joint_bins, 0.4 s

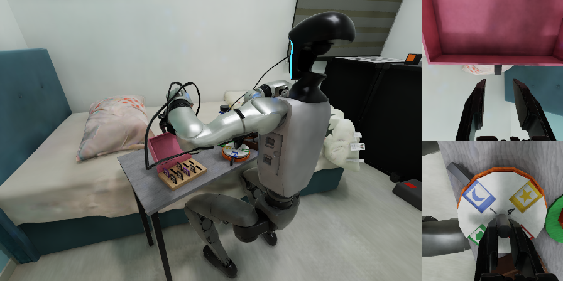R joints -98 -41 92 -13 90 64 3, 228 -8 141, 4 25 -97, 99 -16 0, 15. L joints -28 71 -1 -9 70 -56 -43, 343 265 270, 74 8 -67, -10 100 1, 34. Camera -272 501 563, 70 -51 -49, -59 -81 0

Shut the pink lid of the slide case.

132 129 130 130 123 125 129 0 128 128 128 128 128 128 128 111
